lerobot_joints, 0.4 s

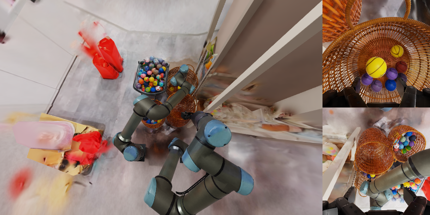R joints 59 -134 88 -69 -76 -26, 255 -170 917, 48 1 -88, 0 100 1, 88. L joints 50 -36 51 -113 -90 6, 741 -191 411, 10 -7 -99, 70 71 2, 68. Camera 68 -2 1553, 32 2 -95, 4 -100 -1
{"right_j1.pos": 59.4, "right_j2.pos": -134.0, "right_j3.pos": 87.6, "right_j4.pos": -69.3, "right_j5.pos": -75.8, "right_j6.pos": -26.4, "right_grip.pos": 100, "left_j1.pos": 50.2, "left_j2.pos": -36.3, "left_j3.pos": 51.4, "left_j4.pos": -112.6, "left_j5.pos": -89.8, "left_j6.pos": 5.8, "left_grip.pos": 78}

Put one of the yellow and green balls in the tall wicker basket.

{"right_j1.pos": 59.4, "right_j2.pos": -134.0, "right_j3.pos": 87.6, "right_j4.pos": -69.3, "right_j5.pos": -75.8, "right_j6.pos": -26.4, "right_grip.pos": 100, "left_j1.pos": 51.5, "left_j2.pos": -47.8, "left_j3.pos": 64.7, "left_j4.pos": -114.1, "left_j5.pos": -88.5, "left_j6.pos": 3.7, "left_grip.pos": 77}
